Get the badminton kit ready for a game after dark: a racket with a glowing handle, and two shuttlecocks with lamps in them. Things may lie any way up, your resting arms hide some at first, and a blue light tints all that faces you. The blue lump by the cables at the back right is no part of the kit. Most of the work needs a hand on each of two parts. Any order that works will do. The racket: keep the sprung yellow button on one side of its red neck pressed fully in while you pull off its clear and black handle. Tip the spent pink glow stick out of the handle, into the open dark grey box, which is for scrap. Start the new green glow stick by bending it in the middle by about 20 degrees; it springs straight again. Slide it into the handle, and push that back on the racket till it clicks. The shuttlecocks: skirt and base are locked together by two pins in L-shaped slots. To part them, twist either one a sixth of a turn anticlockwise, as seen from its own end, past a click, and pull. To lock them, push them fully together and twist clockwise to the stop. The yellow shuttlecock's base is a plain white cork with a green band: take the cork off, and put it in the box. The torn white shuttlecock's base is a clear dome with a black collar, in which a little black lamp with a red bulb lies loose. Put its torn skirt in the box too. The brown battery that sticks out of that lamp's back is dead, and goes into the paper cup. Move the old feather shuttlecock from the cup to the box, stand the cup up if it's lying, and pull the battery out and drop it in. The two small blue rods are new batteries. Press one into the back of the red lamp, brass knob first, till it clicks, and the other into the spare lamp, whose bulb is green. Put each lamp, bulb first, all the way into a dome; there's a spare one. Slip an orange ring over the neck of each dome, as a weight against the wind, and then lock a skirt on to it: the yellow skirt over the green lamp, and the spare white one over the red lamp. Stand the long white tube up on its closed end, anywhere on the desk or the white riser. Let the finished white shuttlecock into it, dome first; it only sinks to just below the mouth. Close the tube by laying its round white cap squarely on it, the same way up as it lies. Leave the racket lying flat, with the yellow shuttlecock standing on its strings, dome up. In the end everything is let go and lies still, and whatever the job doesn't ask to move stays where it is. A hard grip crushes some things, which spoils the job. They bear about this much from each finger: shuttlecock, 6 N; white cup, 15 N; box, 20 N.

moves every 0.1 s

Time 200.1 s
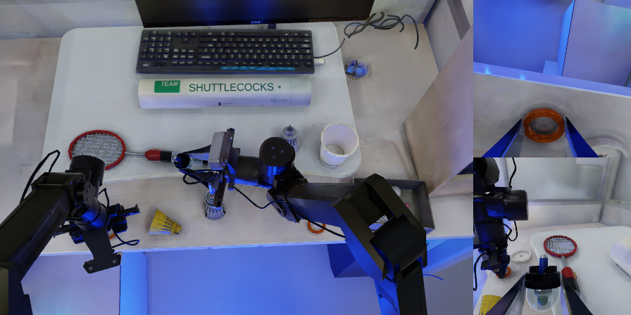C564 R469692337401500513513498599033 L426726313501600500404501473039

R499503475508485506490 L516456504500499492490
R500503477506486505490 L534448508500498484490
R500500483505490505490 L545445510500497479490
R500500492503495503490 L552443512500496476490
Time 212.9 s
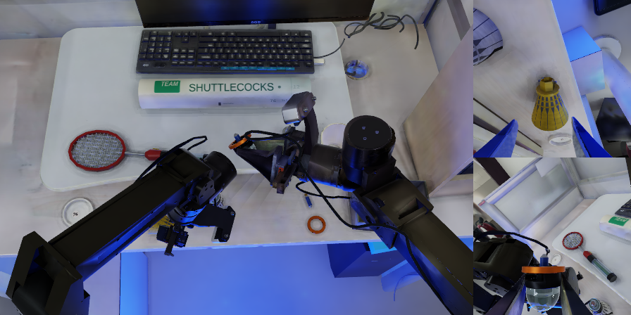C564 R498649324407518533537555575033 L464712314473596507474500403053

hold
hold
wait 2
L498505500
L496510501
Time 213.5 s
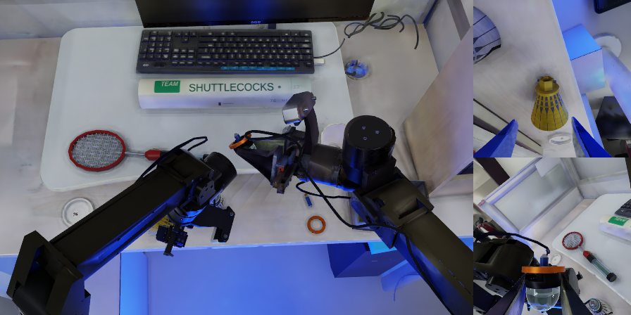C564 R498649324407518533537555575033 L463713314472596507474499403053

L492521501
L491528503
L492526504
L495520504501500499500
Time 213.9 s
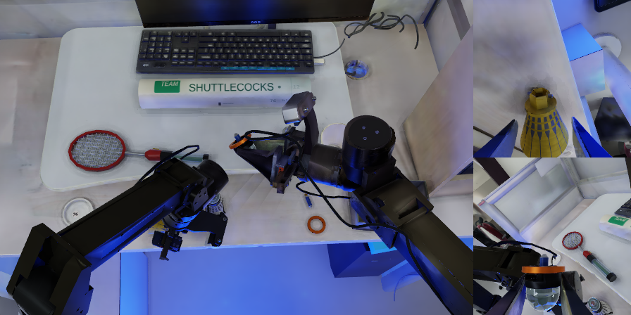C564 R498649324407518533537555575033 L459722314471596506475499403053

L497514503
L498511502
L499507501
L499503501
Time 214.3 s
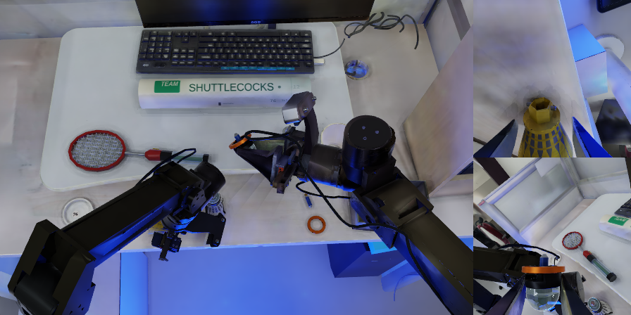C564 R498649324407518533537555575033 L459725315472596507475500403053

hold
hold
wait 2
L500501500500500500460
L500501500500500500460
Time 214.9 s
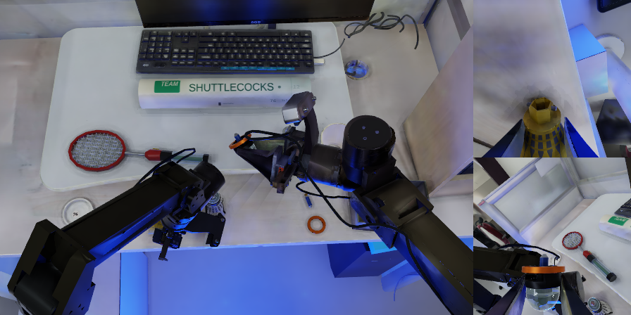C564 R498649324407518533537555575033 L459725315472596507475500403038

L500501500500500500462
L500500499500500500465
L500500499500500500465
L500501500500500500465
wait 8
R502502503500503500490 L500494499
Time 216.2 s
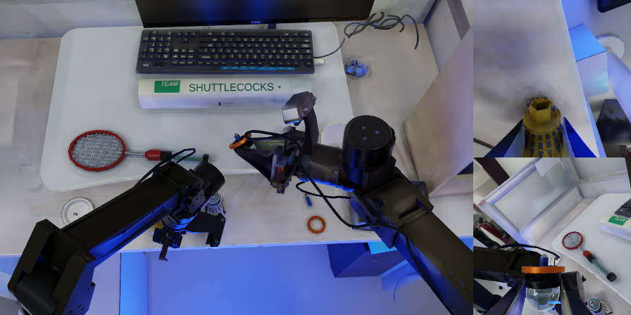C564 R498650324407518533537555575033 L459725315472596507475500403036

R504505506500505500490 L500488499
R511509514501512500490 L504473503503504499490
R516511521502517501490 L510459507506508496490
R519513525503521501490 L522448517514518492490
